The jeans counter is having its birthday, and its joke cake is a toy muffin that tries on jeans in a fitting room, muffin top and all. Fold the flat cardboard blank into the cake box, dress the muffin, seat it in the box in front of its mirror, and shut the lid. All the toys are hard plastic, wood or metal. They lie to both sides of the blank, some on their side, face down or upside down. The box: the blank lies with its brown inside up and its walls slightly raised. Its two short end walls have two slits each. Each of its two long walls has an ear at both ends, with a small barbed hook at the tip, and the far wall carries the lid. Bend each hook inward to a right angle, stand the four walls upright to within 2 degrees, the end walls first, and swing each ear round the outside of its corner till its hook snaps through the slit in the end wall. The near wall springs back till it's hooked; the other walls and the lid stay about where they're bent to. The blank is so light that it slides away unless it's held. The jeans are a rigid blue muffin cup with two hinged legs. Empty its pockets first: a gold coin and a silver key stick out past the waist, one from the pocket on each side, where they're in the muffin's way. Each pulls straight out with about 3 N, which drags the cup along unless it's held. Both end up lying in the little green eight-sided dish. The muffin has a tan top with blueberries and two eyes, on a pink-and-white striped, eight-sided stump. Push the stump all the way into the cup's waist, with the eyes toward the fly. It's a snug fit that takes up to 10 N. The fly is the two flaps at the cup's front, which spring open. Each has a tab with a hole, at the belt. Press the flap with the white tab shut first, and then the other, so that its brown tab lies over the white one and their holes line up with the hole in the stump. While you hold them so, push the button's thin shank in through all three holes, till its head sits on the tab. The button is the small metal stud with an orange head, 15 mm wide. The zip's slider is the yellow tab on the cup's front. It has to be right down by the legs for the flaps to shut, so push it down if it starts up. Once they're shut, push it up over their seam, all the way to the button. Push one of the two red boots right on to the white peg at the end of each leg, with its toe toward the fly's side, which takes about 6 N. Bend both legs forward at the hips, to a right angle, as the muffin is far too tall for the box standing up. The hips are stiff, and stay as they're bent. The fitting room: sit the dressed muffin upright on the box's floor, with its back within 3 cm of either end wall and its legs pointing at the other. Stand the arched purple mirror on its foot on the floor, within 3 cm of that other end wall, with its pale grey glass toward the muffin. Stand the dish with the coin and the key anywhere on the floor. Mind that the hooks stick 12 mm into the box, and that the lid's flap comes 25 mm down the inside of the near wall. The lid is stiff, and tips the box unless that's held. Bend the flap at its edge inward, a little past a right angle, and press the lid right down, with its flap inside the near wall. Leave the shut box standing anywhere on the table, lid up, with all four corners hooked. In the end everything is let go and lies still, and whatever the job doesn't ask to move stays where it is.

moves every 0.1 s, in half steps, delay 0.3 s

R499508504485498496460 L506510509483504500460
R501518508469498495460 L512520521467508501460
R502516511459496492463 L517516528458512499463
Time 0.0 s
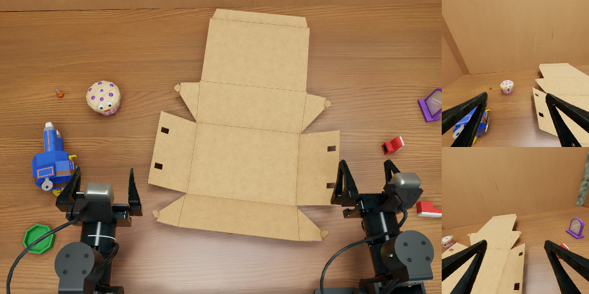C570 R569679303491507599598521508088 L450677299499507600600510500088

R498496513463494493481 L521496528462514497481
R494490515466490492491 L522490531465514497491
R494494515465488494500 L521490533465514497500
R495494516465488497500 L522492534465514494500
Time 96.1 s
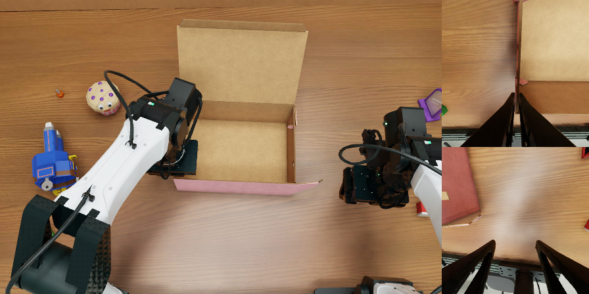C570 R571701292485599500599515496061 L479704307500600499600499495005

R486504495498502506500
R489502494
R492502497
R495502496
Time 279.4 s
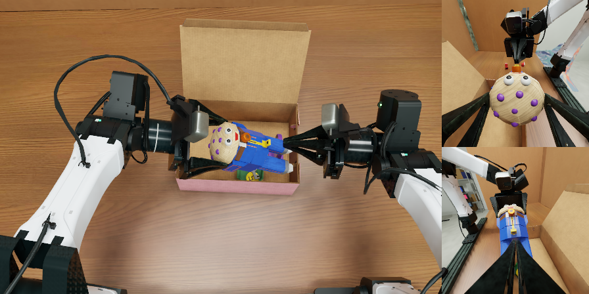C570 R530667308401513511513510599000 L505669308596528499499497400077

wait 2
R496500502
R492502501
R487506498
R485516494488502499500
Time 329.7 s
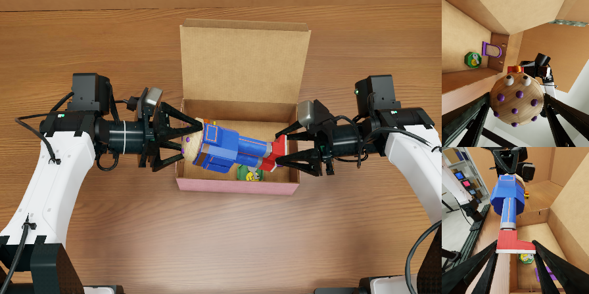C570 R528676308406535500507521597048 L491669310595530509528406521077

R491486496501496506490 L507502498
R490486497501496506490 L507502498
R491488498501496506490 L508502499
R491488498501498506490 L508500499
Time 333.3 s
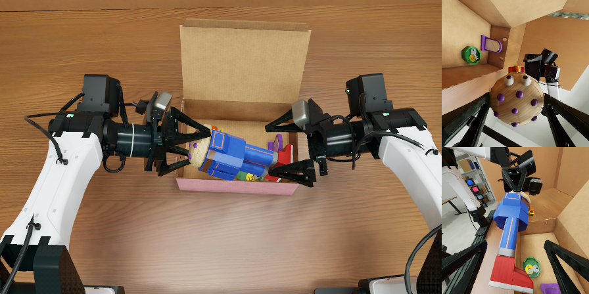C570 R524671306404526495500522598088 L494670308595531504530407521077

R564510511506504489500 L500496503
R575508513510500490500 L500496503
R568500516508500493500 L504496505517504500490
R556494515506498495500 L508496506533506502490
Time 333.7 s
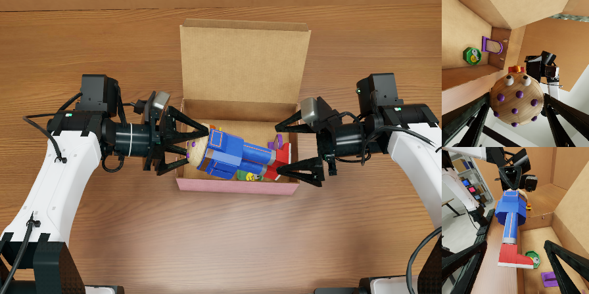C570 R529671306405530497506528596088 L494670308595531505529407522077

R534498511494502495500 L511498506545510503490
R520504510481508496500 L514502495546512505490
R508506506465512497500 L515504486546512505490
R506502505452516497500 L519502484550514507490
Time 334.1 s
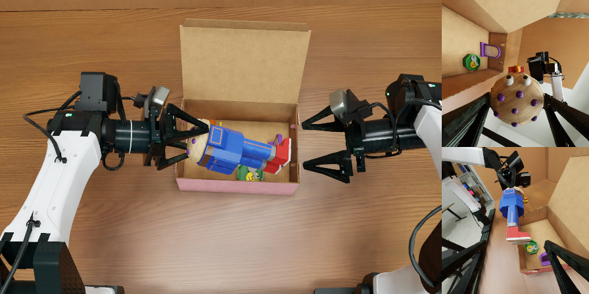C570 R540668308405533499511533594088 L494669311595530507529405511077

R505498506447518498500 L519498484550514507490
R505496506444520498500 L518500486551512508490
R506496505441520499500 L517504488553512509490
R506498505441522499500 L515504486553510509490
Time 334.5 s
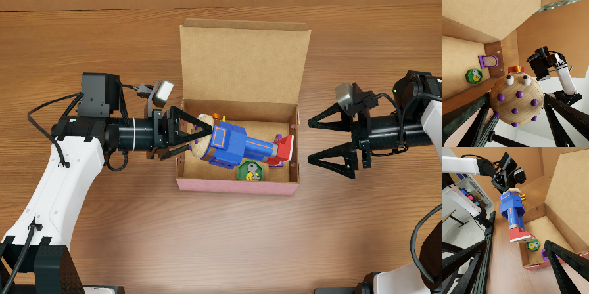C570 R541666309406534501517544588088 L496669312595529509530406486077

R507500508443522500500 L516506489553510509490
R507500508443522500500 L514506491553508509490
R507500510446522499500 L516506492553508512490
R507500510446522499500 L515506494553506512490
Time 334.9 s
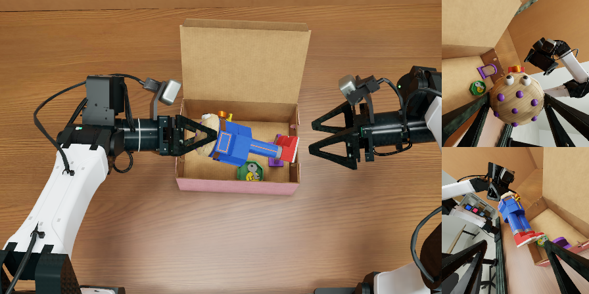C570 R542664309406534502525566571088 L498669313596527511529413459077

R509502512446522499500 L514506495556506512490
R509502512446522499500 L512508497554504511490
R509506514446522499500 L512510497554504511490
R509508514444522501500 L514508498554502511490
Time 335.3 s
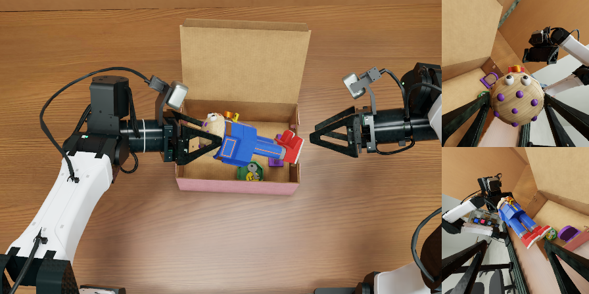C570 R543663311406534503531582549088 L500668313596524512526428436077

R511510516444524501500 L514506498556500512490
R511514518444524501500 L513506500556500512490
R511514518443524503500 L513506502556498512490
R511514518443524503500 L511506506556498512490
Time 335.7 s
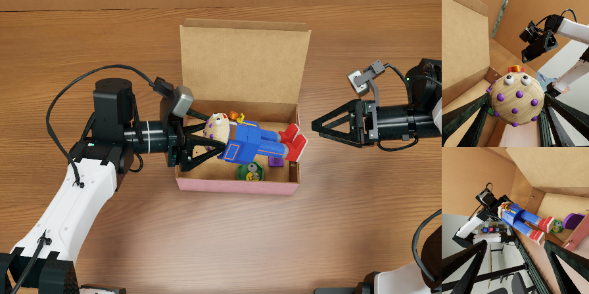C570 R544661312406535505535591523088 L502669313597521513523449417077

R513516520443524503500 L512508507554496511490
R512516521443524503500 L511508508556494509490
R512516521443522503500 L513510510556494509490
R510518520442522504500 L512514511553492509490
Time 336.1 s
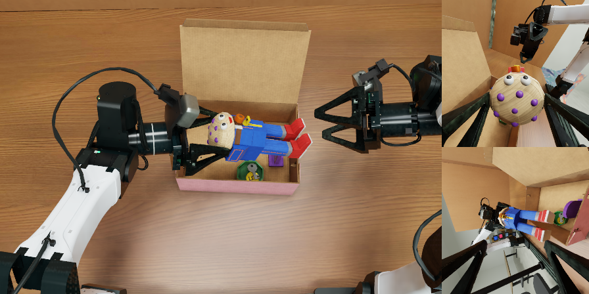C570 R545661314407535508535594496088 L504668313597518514519474405077

R513518520442524504500 L512516514551490508490
R511518518442524504500 L512520517550488510490
R513516520445524504500 L513524520548486509490
R513518520444524505500 L510524523550486507490
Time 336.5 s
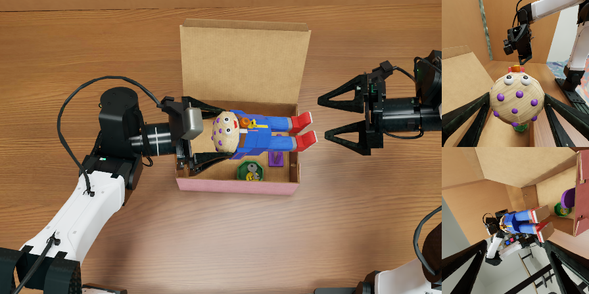C570 R547661317407535510531590468088 L506666313598512515514504401077

R515530526455520504500 L509522524542484507490
R517536530469514502500 L506522525530482507490
R519540529477510500500 L506518522524480505490
R518536526484506501500 L505516524519480504490
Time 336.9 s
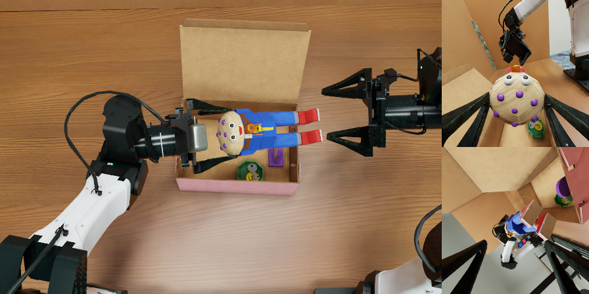C570 R548661319407536513523580444088 L508666313599508514511531406077

R515532524488504499500 L504516525515478504490
R512530521491504498500 L502516527512478504490
R508528516494502498500 L501514526509478504490
R507524510493502500500 L504514528523478502490
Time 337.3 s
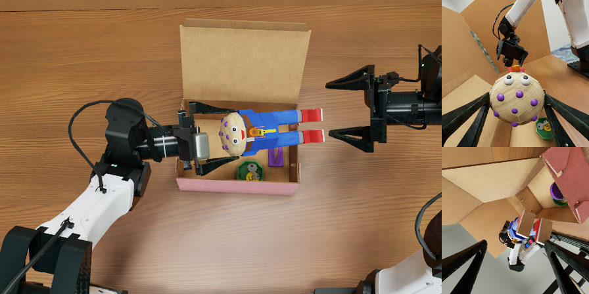C570 R551664323408536515518574435088 L509667312599506514510543410077

R505522506493500500500 L509512529536478502490
R505520506 L510516530543478502490
R504520505 L510516530544476501490
R504520505 L506514532532474501490
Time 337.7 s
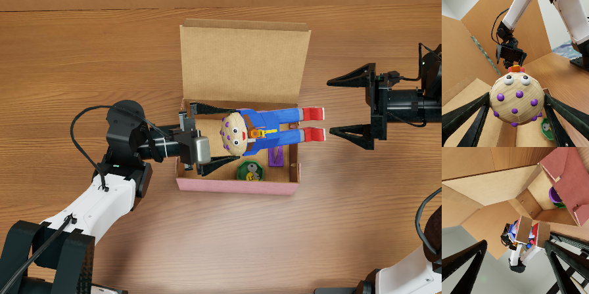C570 R551665324408536516517573434088 L510667313599504513509552415077

R502516504 L503512530514474501490
R502510501 L500510530507474500490
R500506500 L500506530503474500490
L500508530503474500490
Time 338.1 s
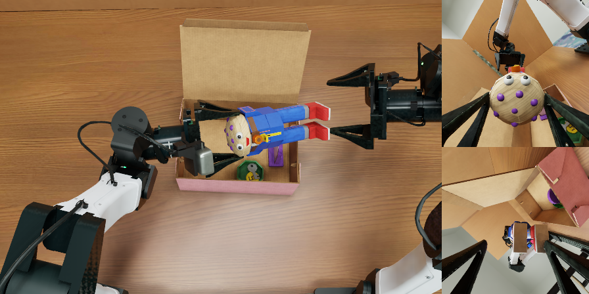C570 R552667325408536515517572433088 L512668312599500512508568428077

L500506530501474498490
L496504532501474498490
L495502534498476499490
L495500531498478499490
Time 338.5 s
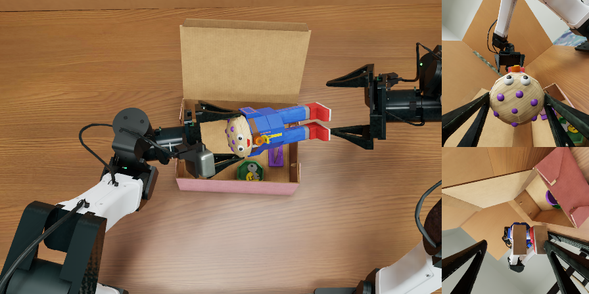C570 R552668325408537515518572432088 L512668312599500512508570429077

L495500526500482500490
L496500519500486500490
L496498515500490500490
L497498508
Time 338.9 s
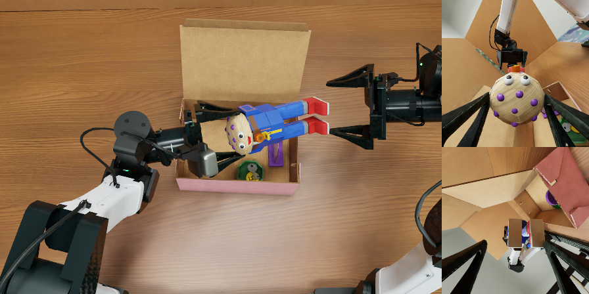C570 R552668325408537515518572433088 L512669314598500518513570430077

hold
hold
hold
L500496497
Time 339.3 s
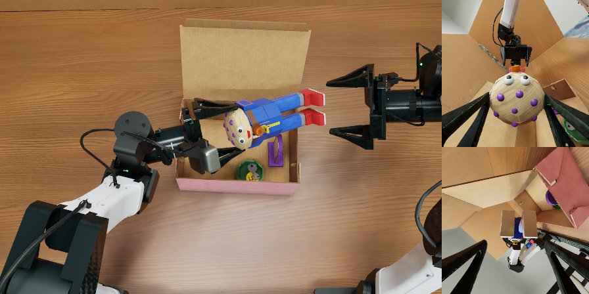C570 R552668325408537515518572433088 L512669316597500523516570431077

L500496497
L500496497
L500496497
L501496498
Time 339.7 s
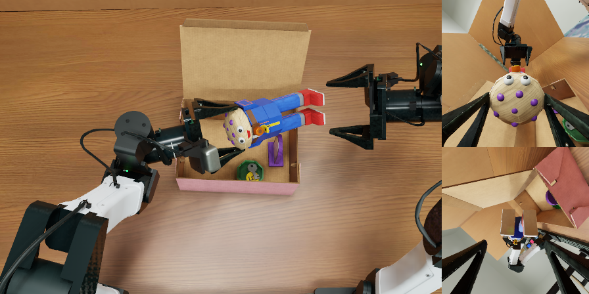C570 R552668325408537515518572433088 L512669317597501524516570430077

L501496498
L501496498
L501496498
L501496498
L501496498
hold
L500496500
R494506501499500502500
R490514503496500505500
R486518502492502507500
R482518504491502508500
R472516501488500509500
R464512501488500509500
R459512502490500507500
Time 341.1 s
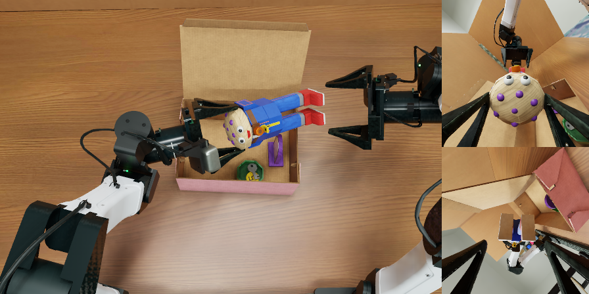C570 R552670326408537516517572433088 L512669317597501524516570430077

R456508499490500507500
R466496495490502507500
R468490493490502507500
R469484495495502506500
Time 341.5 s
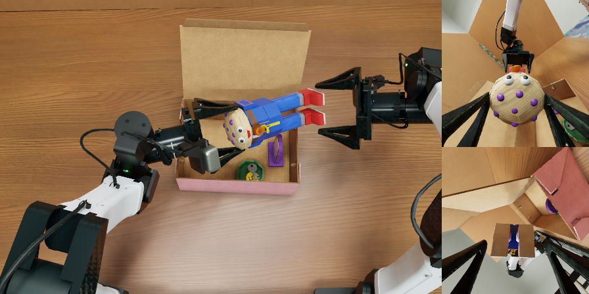C570 R548675328408536515517572433088 L512669317597501524516570430077

R468482493496500505500
R476480489496500505500
R479480492
R479482492
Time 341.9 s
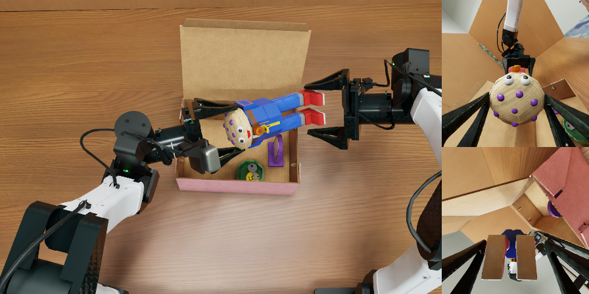C570 R544678329408535515515570431088 L512669317597501524516570430077

R474482491
R474482491
R476482492
R482482491
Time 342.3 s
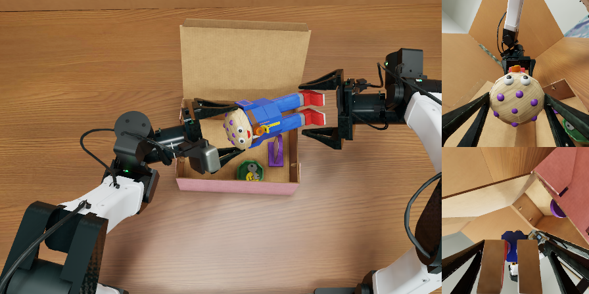C570 R541678329407535515515570430088 L512669316597501523516570430077

R487482490
R492480491
R492480491
R492480491
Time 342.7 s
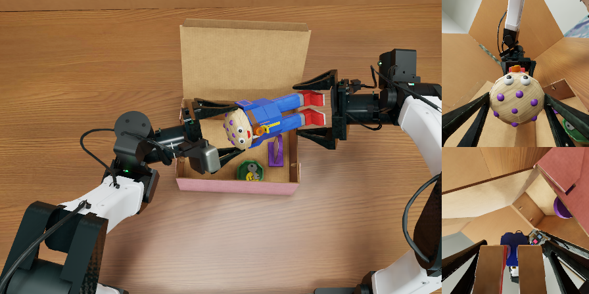C570 R539679329407534515514569429088 L512669316597501523516570430077

R492480491
R494482495
R497490498
R498496499
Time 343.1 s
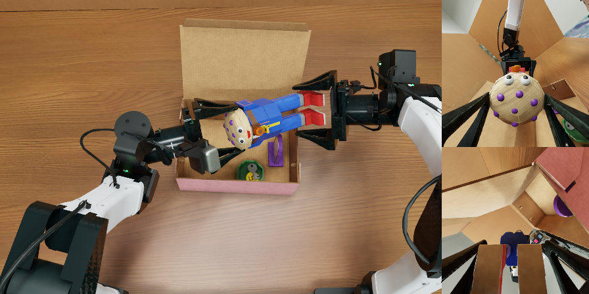C570 R538678329407534515514569429088 L512669316597501523516570430077

hold
hold
R498498499499500502460
R500498500500500500460
R500498500500500500460
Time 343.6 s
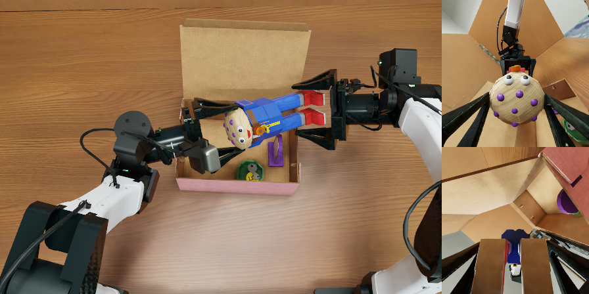C570 R538677328407534515514570430088 L512669317597501523516570431077

R500498500500500500460
R500498500500500500460
R500498500500500500460
hold
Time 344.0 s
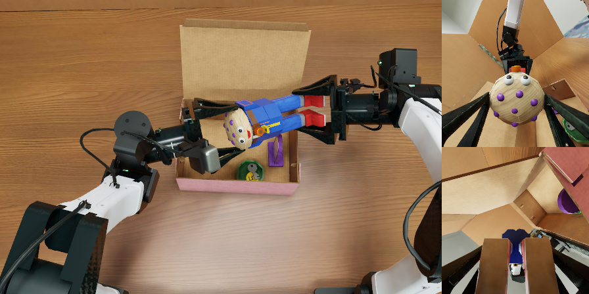C570 R538676328407534515514570430065 L512669316597501523516570430077

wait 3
R504494495502508491490 L504494495497488510490
R506490492503518482490 L507490490494476521490
R508484489506526475490 L512482487501468528490
R510486493505530469490 L515486494502462531490
R511496496501534466490 L517496500498460533490
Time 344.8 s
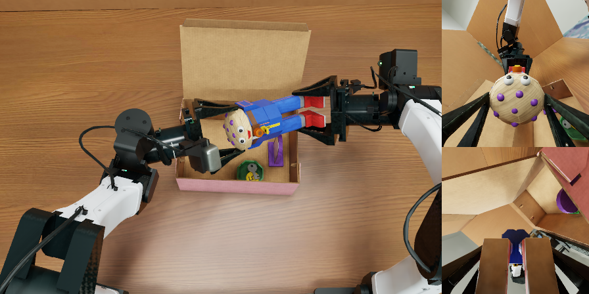C570 R538676327408535516514570430065 L512669316597505525515568428077

R509502494498534466490 L518504503495458534490
R506502495501534466490 L519506504494458535490
R505498494502534467490 L519504504495460536490
R502496494501534468490 L518502506495460536490
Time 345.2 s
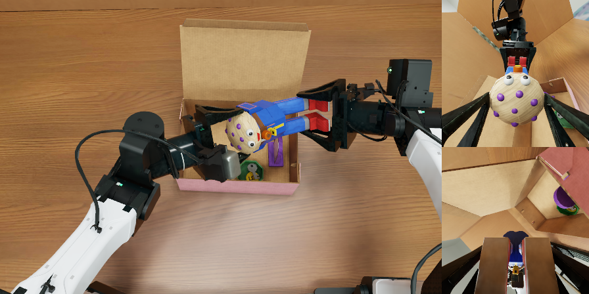C570 R539672325416546531514571431065 L514664312589522541516569430077

R500492493503534470490 L520500507497460535490
R499494494503532472490 L520500507498462533490
R500496493502528477490 L518504509496466529490
R501502496500526480490 L519508512495470524490
